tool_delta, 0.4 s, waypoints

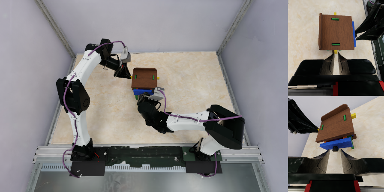R -18 709 391, -10 21 97, 89 46 -1, 39. L -102 673 504, 85 52 -10, -6 -9 -99, 10. Camera 862, -2 88 48, 100 3 0

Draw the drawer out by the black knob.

R500500500500500500497 L500500500500500500490
